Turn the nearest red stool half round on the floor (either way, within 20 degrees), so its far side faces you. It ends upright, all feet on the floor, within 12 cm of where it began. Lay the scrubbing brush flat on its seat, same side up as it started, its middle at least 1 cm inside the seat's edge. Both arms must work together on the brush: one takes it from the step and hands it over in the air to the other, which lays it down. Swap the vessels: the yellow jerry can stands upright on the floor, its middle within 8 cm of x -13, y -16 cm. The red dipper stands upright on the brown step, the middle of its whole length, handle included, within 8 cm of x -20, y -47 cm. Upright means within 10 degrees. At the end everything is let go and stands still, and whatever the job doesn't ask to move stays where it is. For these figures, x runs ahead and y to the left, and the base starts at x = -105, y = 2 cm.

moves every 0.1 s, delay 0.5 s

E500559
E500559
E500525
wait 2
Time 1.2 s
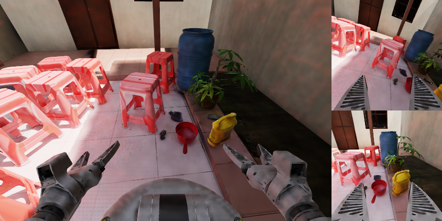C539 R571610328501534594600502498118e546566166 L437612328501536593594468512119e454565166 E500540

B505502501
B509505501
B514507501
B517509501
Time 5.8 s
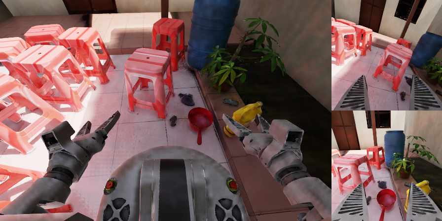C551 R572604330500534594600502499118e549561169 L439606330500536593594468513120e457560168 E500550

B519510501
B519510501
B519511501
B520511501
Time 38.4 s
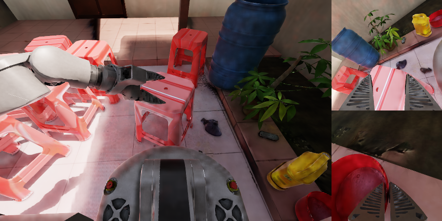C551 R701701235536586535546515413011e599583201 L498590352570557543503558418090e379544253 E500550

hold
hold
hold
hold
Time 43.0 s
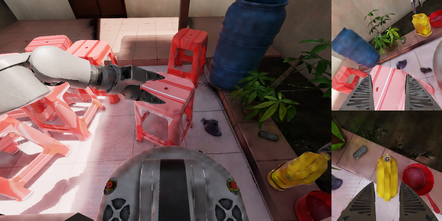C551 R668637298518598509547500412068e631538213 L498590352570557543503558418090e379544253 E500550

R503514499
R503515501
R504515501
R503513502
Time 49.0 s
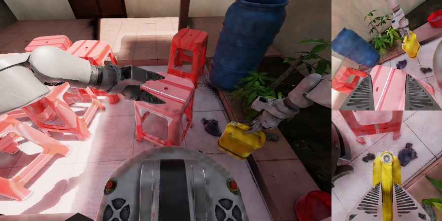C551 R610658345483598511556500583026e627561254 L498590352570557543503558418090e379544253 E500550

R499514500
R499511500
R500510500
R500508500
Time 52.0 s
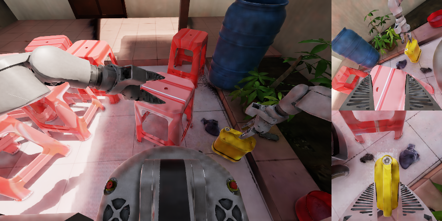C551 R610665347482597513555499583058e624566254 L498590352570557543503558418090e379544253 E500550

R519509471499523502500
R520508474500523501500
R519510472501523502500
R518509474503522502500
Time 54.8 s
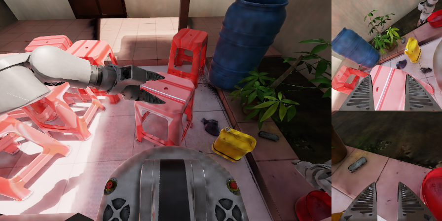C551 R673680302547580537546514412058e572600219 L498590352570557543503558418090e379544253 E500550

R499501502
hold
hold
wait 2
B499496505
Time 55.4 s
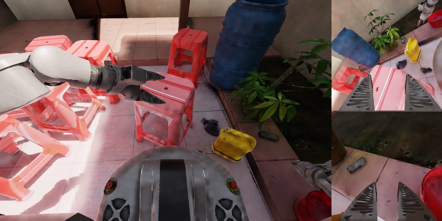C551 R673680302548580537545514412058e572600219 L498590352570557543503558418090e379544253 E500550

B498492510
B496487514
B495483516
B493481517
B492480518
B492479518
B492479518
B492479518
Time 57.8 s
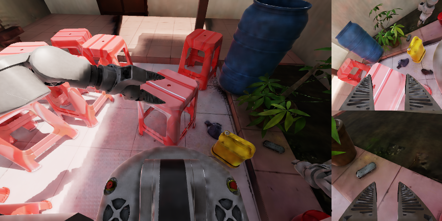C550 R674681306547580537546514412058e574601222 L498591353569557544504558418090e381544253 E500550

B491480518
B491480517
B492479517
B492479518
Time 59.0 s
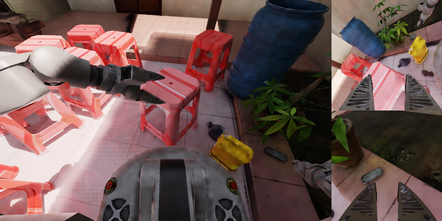C550 R675682304547580537546514412058e574602221 L499592353569557544504558418090e381545253 E500550

B491480518
B492480518
B492480518
B492480518
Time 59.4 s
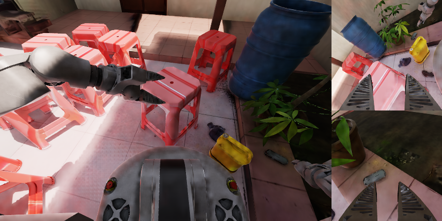C550 R675683301548580536545514412058e573602218 L500592351570557543503558418090e381546253 E500550

B492480518
B492480518
B492480517
B493479517
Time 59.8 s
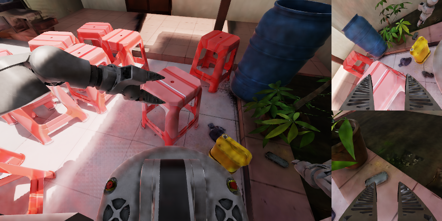C551 R676681308546580538548514413058e578601222 L500591352568557545506558418090e384544250 E500550

B493479517
B493479518
B493479518
B495484513
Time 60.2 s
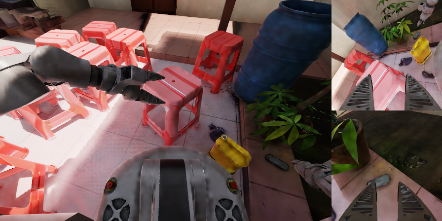C551 R673683305547580537545514412058e572603221 L497593353569557543504558418090e379546254 E500550

B497489508
B499493504
hold
hold
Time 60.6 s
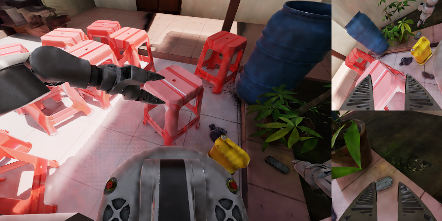C550 R677682305547580537546514412058e576602220 L501591352569557544504558418090e383545252 E500550

hold
hold
hold
R506512505501500500483
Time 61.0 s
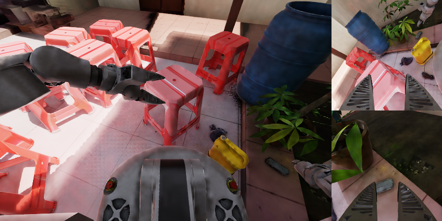C550 R675682302548580536544514411058e573601220 L500591353570557543502558418090e380545255 E500550

R513524511503499499483
R515525512503499498491
R516525512502499498483
R516527514502499498483
R516523513502499498492
R516523514503499499486
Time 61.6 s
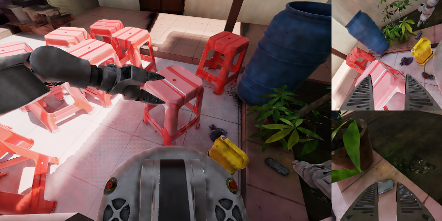C550 R676685303548579538545515412045e574601221 L500591353570557543502558418090e380545255 E500550

R517526515503499498486
R515523513502499498495
R514519513
R515519513
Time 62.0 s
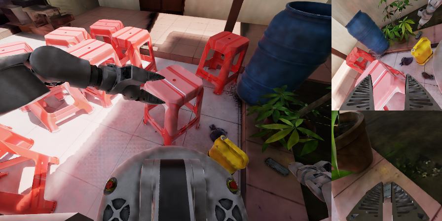C550 R681696308549577541547516413021e578602226 L500591353570557543502558418090e380545255 E500550

R515518515
R515517515
R512510512
R508504509
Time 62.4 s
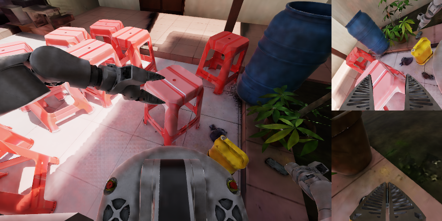C550 R687707312549575544548518414003e582601235 L500591353570557543502558418090e380545255 E500550

R502501502
R497499496
R491499488498496500500
R485503480496492501500
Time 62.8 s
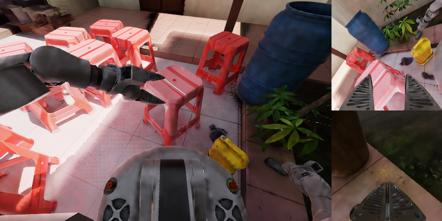C550 R691715317549575544549518414003e588599248 L500591353570557543502558418090e380545255 E500550

R484504478495490500500
R483504478495490500500
R482504479494490501500
R481504479494490501500
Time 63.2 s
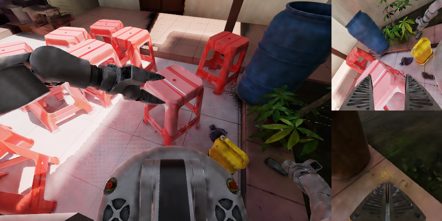C550 R692715318550574545550518415003e589599249 L500591353570557543502558418090e380545255 E500550

R481503480494490500500
R480503480494490500500
R480503481494489500500
R480503481494489500500
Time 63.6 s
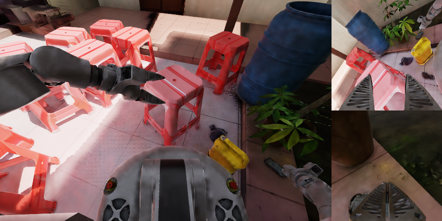C550 R686715312544576547560514422003e588600238 L500591353570557543502558418090e380545255 E500550

R488488483493490501500
R495474486492489502500
R496474490492487502521
R491483490491486502521
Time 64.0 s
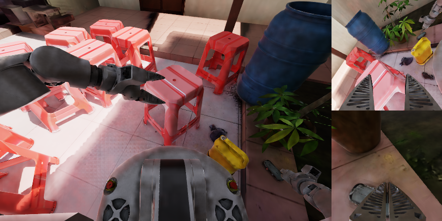C550 R678715307537580548571509430003e588599228 L500591353570557543502558418090e380545255 E500550

R488488490490486502532
R487489491490485502523
R487488492490485502532
R489488491490485501523
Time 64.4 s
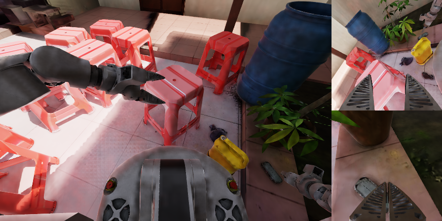C550 R674709303528584546581505442008e592596219 L500591353570557543502558418090e380545255 E500550

R489488491491485501533
R489488491491485501523
R495493493494491500512
R500497496497497500500
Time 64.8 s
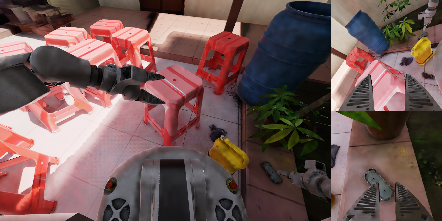C550 R668703301516590540591502459047e601590216 L500591353570557543502558418090e380545255 E500550

R500501496
R500501496
R500500498
hold
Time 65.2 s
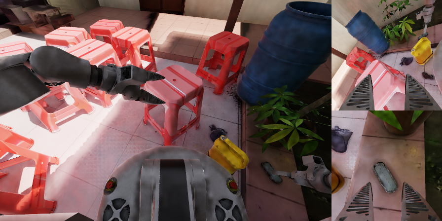C550 R663699299507594532597501477083e609584216 L500591353570557543502558418090e380545255 E500550

hold
hold
hold
R500501499499493498500
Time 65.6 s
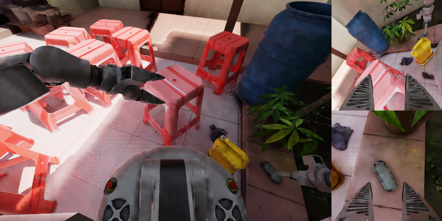C550 R663699298506595531598500479083e610583216 L500591353570557543502558418090e380545255 E500550

R501501498497486497500
R504501498496482496500
R507500498496482496500
R506500499497482496500
R506500499497482496500
R505502499497482496496
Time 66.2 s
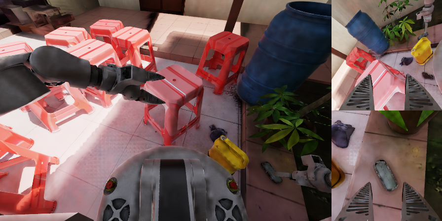C550 R662699298505595529599499485083e611582216 L500591353570557543502558418090e380545255 E500550

R505504500497482496500
R504517505498489498500
R504527512500496499500
R504517516
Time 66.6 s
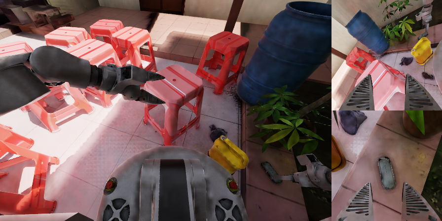C550 R663700297503597525599494511083e616577218 L500591353570557543502558418090e380545255 E500550

R501515516
R500522511
R499520512
R499514514
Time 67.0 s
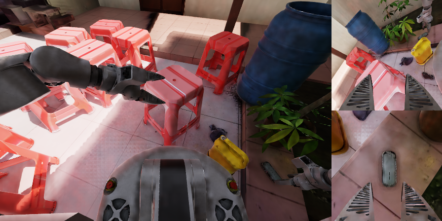C550 R664706294502598520595492530080e618576222 L500591353570557543502558418090e380545255 E500550

R499507509502500500460
R499502506501500500460
R500500503501500500460
R500500502500500500460
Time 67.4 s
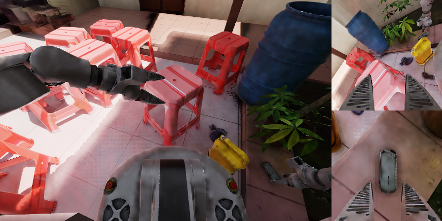C550 R665714297502598520595492530080e615582229 L500591353570557543502558418090e380545255 E500550

R500500501500500500460
R500500501500500500460
R500499500
R500497500
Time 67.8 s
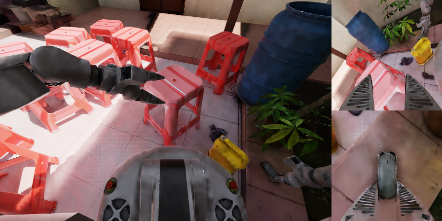C550 R665717300502598521595491530046e613585233 L500591353570557543502558418090e380545255 E500550

R500478498
R500461494
R500457486
R499458483
R499477485
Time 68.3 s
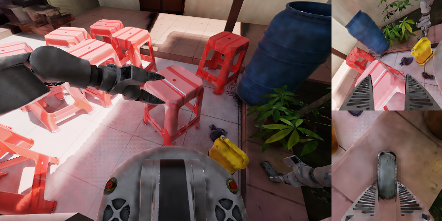C550 R665717300502598522595491530046e613584232 L500591353570557543502558418090e380545255 E500550

R498497487
R499502495
hold
hold
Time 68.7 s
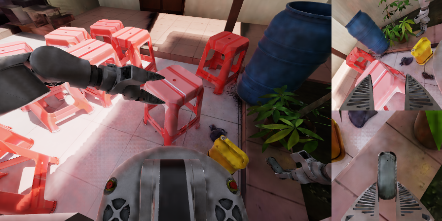C550 R665700301502597524595491529046e619576224 L500591353570557543502558418090e380545255 E500550

R491485497501497498490 L502502500
R483470494502494496490 L503503499
R469462486502490495490 L503502500501499501500
R460459483502489495490 L504502499502499502500e503513502
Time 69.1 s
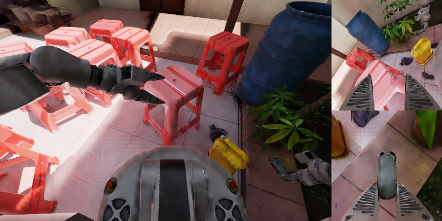C550 R665697298502598522595491530046e621571219 L500591353570557543502558418090e380545255 E500550

R455461488503489495490 L505502499e503515502
R453463494504489495490 L507502497
R450465505506489495490 L505502498501500501500
R449467512507490495490 L504502499
R449469519507490496490 L504502499502499501500
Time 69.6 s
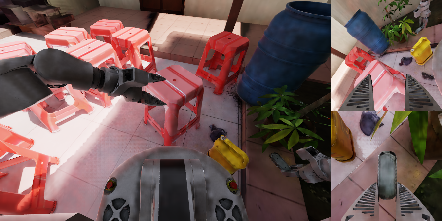C550 R658682301506596528591483538046e622564209 L501593352569558543502558418090e381545255 E500550

R449470523508490496490 L504503499e503508502
R449473528509490496490e498504500 L504504497501499502500e503509503
R447476528508490497490 L505503496
R449475535509490497490 L505501497
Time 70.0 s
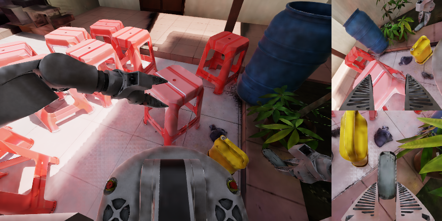C550 R639666302509592537582472550046e620556196 L503594351568559543502558419090e381549256 E500550

R449475537509489497490 L504502498502499501500
R448475538509488496490 L504502498
R448475539509487496490 L504502497502499501500
R448473540509487496490 L504502498
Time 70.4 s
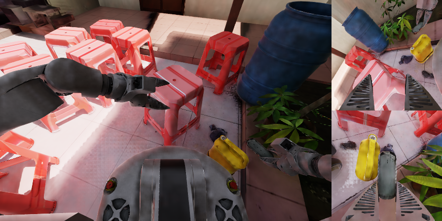C550 R618655312508587548573462557046e619555194 L505596350567559545501560420090e382551257 E500550

R448472540509486496490 L504502497502499501500
R448471540509485496490 L503501498
R448470539509485496490 L503502497502499501500
R449466539509484495490 L503502497503499501500
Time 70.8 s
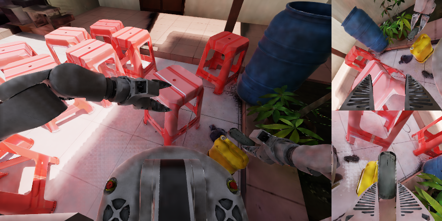C550 R597647324503582558562453563046e622558202 L506598348566559547501561421090e383552258 E500550

R450461541509482494490 L503502497503499501500
R451456540510481494490e504498555 L502503497e502507500
R452451541511480494490e499503549 L501502498e502507500
R452449537510480494490 L502501498
